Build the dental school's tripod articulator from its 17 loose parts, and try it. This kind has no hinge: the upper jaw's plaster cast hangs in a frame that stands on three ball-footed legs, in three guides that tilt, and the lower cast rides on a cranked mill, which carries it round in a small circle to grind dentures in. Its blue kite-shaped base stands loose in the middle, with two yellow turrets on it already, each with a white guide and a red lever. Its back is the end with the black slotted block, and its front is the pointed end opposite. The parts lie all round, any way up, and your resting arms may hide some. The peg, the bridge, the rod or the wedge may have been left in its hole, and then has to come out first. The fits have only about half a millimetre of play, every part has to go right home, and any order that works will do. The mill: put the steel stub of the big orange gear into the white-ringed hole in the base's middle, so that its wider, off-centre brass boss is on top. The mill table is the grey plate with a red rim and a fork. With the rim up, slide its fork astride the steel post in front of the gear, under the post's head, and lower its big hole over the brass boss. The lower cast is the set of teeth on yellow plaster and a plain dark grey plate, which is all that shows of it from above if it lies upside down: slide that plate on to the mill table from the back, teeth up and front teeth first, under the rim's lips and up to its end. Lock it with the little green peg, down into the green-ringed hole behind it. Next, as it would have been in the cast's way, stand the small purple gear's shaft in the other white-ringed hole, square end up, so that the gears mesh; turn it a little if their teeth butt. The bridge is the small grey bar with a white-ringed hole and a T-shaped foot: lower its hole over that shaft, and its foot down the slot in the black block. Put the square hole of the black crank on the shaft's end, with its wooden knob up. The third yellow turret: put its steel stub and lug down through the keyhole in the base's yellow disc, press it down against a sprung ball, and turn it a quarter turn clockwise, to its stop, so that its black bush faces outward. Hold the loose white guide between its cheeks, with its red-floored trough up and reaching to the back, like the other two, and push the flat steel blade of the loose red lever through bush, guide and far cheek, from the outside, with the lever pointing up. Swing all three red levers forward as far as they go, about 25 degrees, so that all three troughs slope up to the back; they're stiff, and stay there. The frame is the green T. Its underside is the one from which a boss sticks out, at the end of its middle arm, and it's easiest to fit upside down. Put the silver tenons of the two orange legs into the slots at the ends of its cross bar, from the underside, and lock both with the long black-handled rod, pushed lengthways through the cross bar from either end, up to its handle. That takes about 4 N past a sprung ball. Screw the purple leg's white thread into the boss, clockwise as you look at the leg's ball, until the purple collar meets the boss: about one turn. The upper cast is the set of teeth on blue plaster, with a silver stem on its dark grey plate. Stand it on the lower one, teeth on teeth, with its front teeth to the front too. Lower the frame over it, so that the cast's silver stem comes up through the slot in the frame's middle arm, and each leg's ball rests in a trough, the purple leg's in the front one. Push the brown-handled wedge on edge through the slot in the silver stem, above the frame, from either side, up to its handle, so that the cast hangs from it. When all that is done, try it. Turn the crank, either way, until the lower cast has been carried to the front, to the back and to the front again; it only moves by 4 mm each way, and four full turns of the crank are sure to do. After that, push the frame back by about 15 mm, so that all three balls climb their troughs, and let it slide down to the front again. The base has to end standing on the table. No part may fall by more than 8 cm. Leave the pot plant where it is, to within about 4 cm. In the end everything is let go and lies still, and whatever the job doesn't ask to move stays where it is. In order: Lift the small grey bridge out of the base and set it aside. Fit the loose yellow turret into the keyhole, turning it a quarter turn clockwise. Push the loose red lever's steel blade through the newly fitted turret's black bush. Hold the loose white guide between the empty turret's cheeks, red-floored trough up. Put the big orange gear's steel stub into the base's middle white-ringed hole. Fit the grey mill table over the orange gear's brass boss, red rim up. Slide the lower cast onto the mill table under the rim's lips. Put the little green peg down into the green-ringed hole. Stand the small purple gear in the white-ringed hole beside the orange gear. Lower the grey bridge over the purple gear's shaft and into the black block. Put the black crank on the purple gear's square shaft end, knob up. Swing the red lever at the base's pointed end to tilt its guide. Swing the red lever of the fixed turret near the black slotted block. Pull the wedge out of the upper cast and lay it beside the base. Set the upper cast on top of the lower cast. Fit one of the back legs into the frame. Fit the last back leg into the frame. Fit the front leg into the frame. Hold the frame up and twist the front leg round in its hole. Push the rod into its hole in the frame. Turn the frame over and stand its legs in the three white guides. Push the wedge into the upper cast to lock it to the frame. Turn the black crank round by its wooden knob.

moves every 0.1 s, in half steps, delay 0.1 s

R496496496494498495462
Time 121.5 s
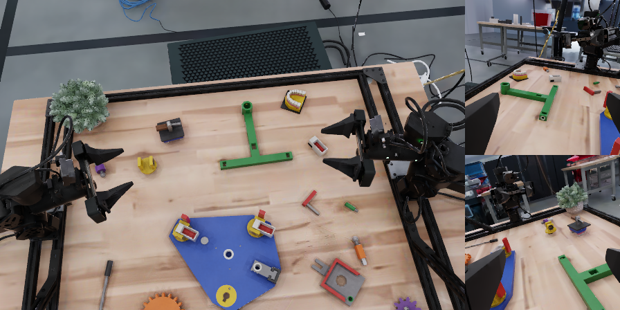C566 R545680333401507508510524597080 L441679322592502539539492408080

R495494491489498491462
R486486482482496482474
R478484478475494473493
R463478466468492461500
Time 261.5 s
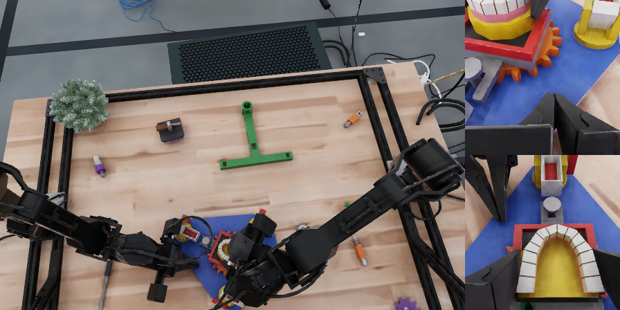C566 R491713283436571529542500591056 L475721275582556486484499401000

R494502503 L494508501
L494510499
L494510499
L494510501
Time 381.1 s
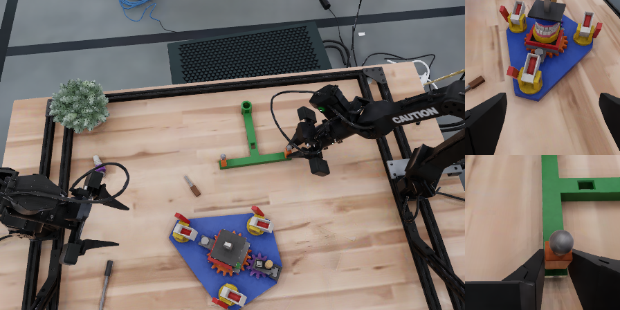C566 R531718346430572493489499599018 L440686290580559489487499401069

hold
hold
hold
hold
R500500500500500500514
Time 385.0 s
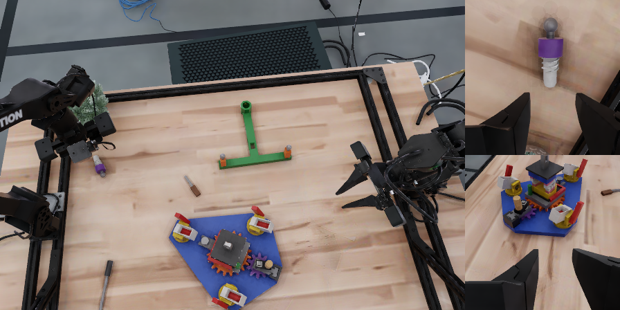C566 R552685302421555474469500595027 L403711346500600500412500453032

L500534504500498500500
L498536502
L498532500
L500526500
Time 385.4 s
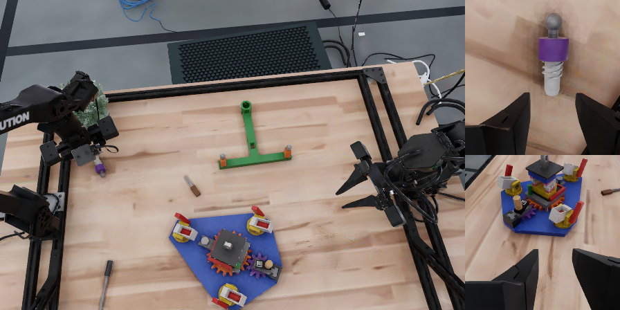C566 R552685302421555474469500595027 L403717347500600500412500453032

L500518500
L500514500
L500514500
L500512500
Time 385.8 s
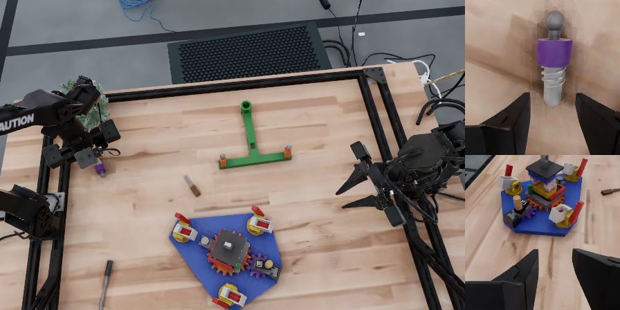C566 R552685302421555474469500595027 L402721347500600500412500453032

L500510500
L500510500
L500510500
L500510500
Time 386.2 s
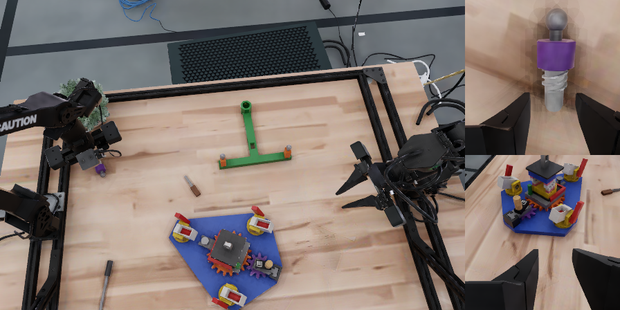C566 R552685302421555474469500595027 L402723347500600500412500453032

L500506498
L500504498500500500474
L500500500500500500474
L500500500500500500485
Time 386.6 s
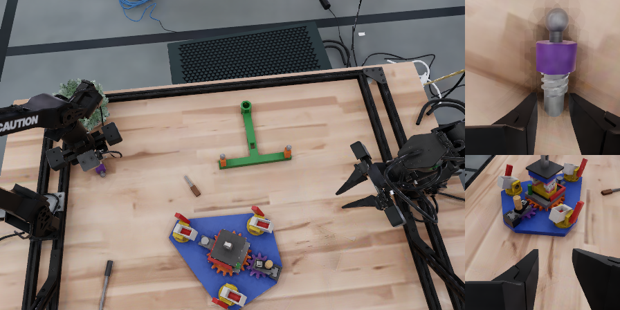C566 R552685302421555474469500595027 L402724347500600500412500452018

L500500500500500500494
L500500500500500500494
L500500500500500500494
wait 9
R492488501506500497515 L500492500
R483478506511502495515 L500484500
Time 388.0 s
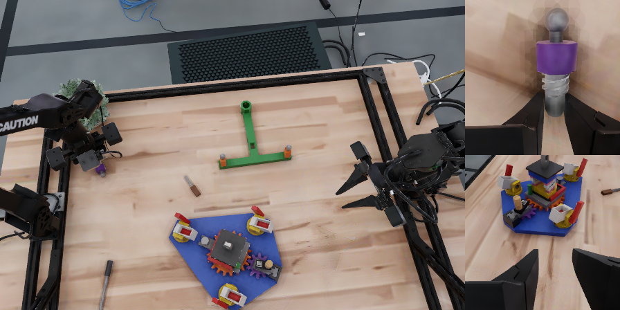C566 R552685302421556474469500595029 L403724347500600500412500452013

R461458510521506488510 L500468502
R442446512530508483500 L500456502
R411440507540508478500 L510446501502496496490
R389448505547506475500 L518442498505494492490
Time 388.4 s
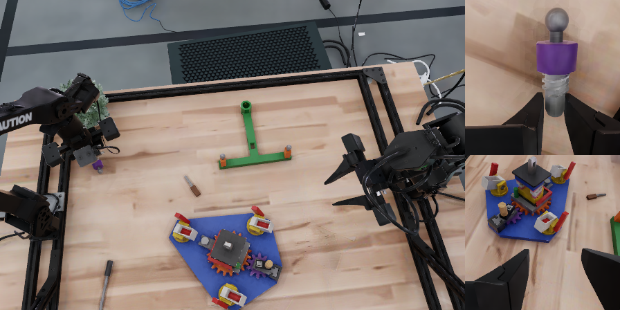C566 R543676304426566487472487595041 L403718347501600500412501452013

R376470497549504473500 L547454491512484479490
R374490493547504473500 L570466487515476467490
R386516493540502478500 L599478472511470451490
R398530496534500481500 L616484462508466439490
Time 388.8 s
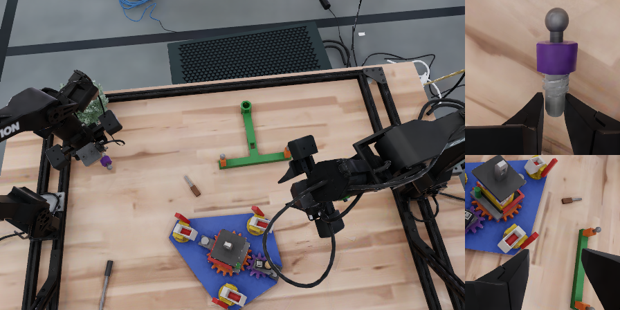C566 R518673303440579513469462587041 L413709345516598509420519442013

R426538499522498486500 L623482456496472435490
R447534503513500493500 L623476458488478438490
R473526505506500497500 L624470468483486448490
R485516505 L627470475481490454490
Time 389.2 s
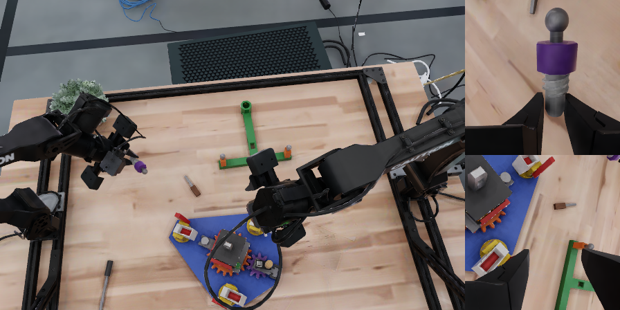C566 R505681303447581524465453581041 L438706337553584513447545428013

R494508501 L629474475476494461490
R498504500 L632476471475498465490
R500502500 L631478459473502467490
L626480448469504469490
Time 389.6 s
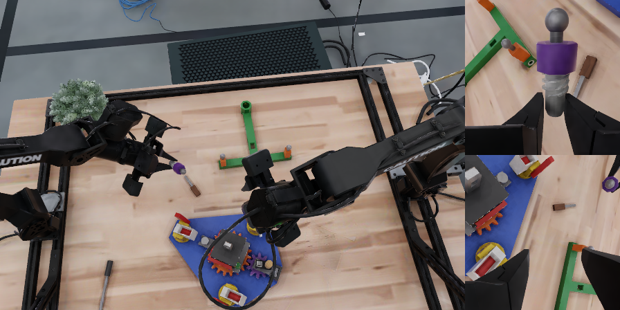C566 R504682303447581524465453581041 L464701332573569504462545419013

L617482433467506471490
L612486425465508472490
L592490425466508478490
L576492427470510483490
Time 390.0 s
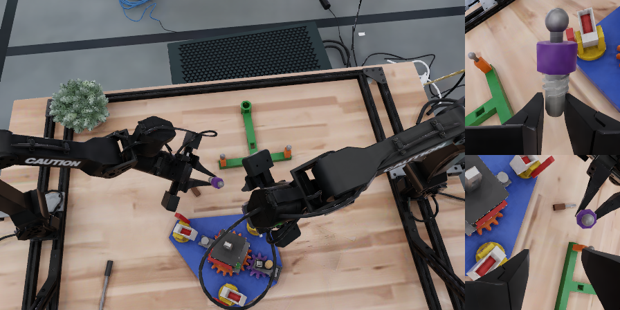C566 R504682303447581524465453581041 L487699318584552487467532411013

L550496447479506488490
L532496463485504492490
L514496483492502497490
L505500494
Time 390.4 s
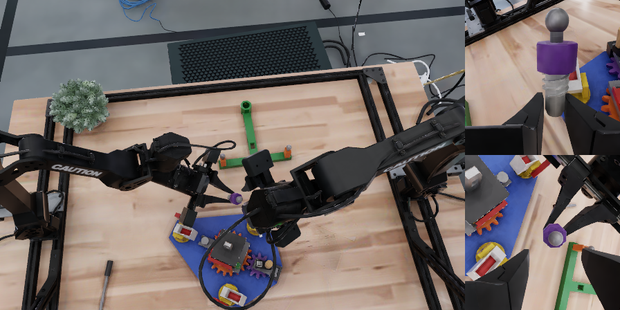C566 R504682303447581524465453581041 L497698309587543477465522409013

hold
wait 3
R498504502
R494508503
R489514505500500502500
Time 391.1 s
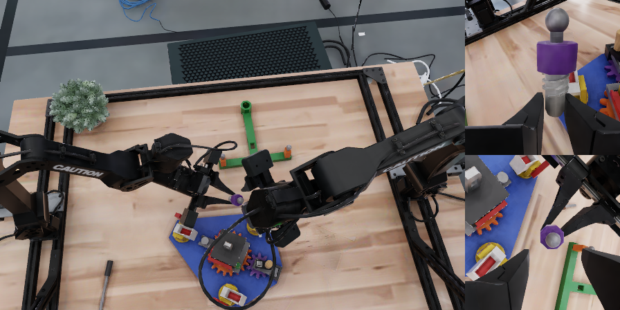C566 R503682303447581524465453581041 L497698308587543477465521409013

R489518505498498504500
R490518503
R492512503
R494510503
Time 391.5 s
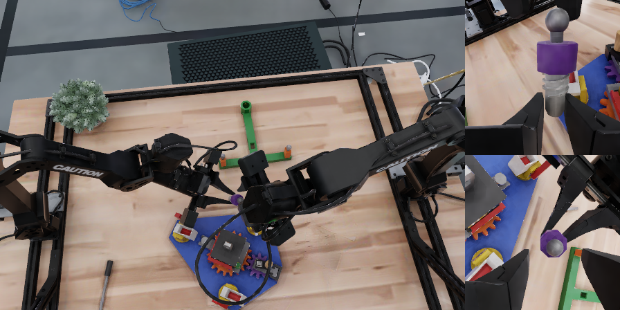C566 R501686304445581523465453581041 L497698308587543477465521409013

R494512503
R494512503
R494510503
R494510503500500502500
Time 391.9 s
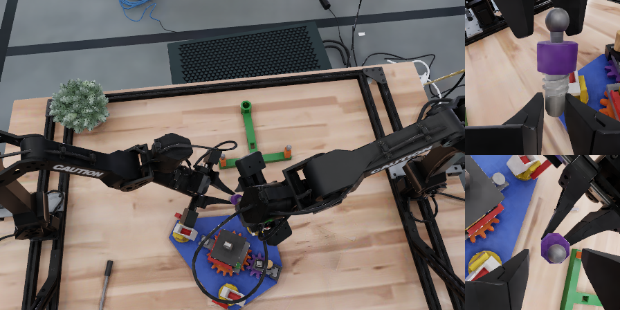C566 R500688305445581523465453581041 L497698308587543477465521409013

R494510501
R496508504
R498506504
R498506502
